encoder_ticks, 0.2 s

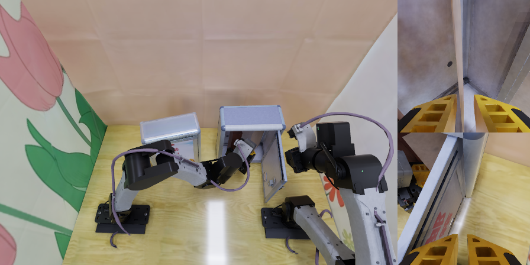R joints 8 40 63 -79 -7 -10, 148 -271 246, 54 20 -82, 34 -94 0, 7. L joints -72 119 58 43 -28 -11, 236 -169 103, 71 -65 -27, -67 -74 2, 15. Camera -163 1 873, 53 3 -85, 3 -100 -2
2136,2499,2760,1149,1972,1936,7,1225,3397,2706,2533,1726,1928,15

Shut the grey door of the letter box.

2136,2499,2760,1149,1972,1936,7,1225,3385,2704,2547,1714,1930,15
